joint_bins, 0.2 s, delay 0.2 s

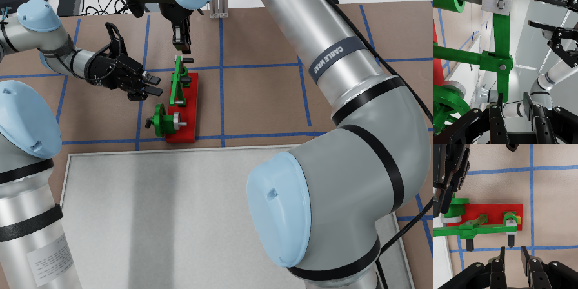R joints 114 -35 29 -85 -92 -64, 719 81 185, 0 -3 -100, 100 -4 0, 26. L joints -77 -147 -57 -162 36 84, 614 154 167, -38 -92 7, 20 -1 98, 33. Camera 176 -4 792, 41 2 -91, -2 -100 -4

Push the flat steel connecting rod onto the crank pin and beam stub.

128 128 129 127 128 128 77 128 128 128 128 128 128 97
